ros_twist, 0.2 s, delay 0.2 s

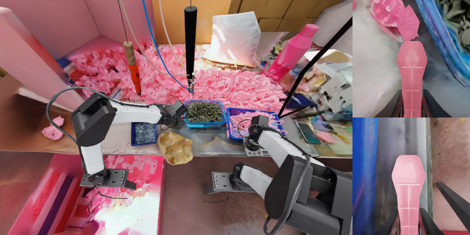R 154 -417 28, 11 -33 -94, -99 2 -12, 21. L 299 -29 34, 40 -21 -89, -43 -90 2, 21. Camera -85 -48 663, 56 3 -82, 3 -100 -2

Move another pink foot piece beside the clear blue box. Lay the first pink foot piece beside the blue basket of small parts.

right_twist: {linear: {x: 0.000, y: 0.000, z: -0.003}, angular: {x: 0.00, y: 0.00, z: 0.00}}
right_gripper: {position: 0.016}
left_twist: {linear: {x: 0.001, y: -0.001, z: -0.001}, angular: {x: 0.00, y: 0.01, z: 0.00}}
left_gripper: {position: 0.016}
